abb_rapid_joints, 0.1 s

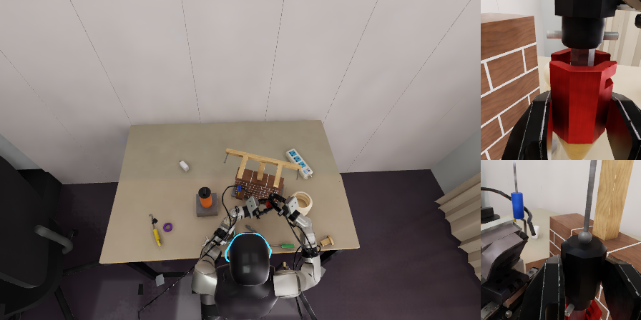R joints -21 -40 -9 -14 42 27 41, 343 -108 208, 65 76 0, 76 -65 0, 28. L joints -46 2 -23 22 -19 8 -39, 344 -111 137, 34 -94 2, -94 -34 1, 34. Camera -128 33 1189, 56 0 -83, 4 -100 3
T_ROB_R: MoveAbsJ [-21.2,-40.2,-9.0,-14.3,42.4,27.3,41.1], vmax, fine, tool0;
T_ROB_R: g_MoveTo 27.6;
T_ROB_L: MoveAbsJ [-46.3,1.7,-23.2,22.4,-19.5,7.6,-39.4], vmax, fine, tool0;
T_ROB_L: g_MoveTo 34.1;

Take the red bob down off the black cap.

T_ROB_R: MoveAbsJ [-21.2,-40.4,-9.3,-14.3,42.6,27.5,41.3], vmax, fine, tool0;
T_ROB_R: g_MoveTo 46.1;
T_ROB_L: MoveAbsJ [-45.6,0.2,-23.1,30.3,-18.2,-1.1,-41.5], vmax, fine, tool0;
T_ROB_L: g_MoveTo 0.0;
